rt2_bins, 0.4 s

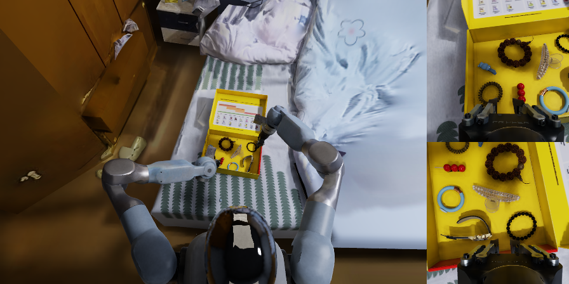R 626 -169 93, -3 19 -98, 94 -32 -9, 20. L 540 74 98, 53 -10 -84, -29 -96 -7, 27. Camera -14 37 1267, 50 3 -87, 2 -100 -2

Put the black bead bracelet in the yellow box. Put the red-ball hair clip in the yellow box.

0 107 110 163 128 128 128 207 114 171 158 128 128 128 182
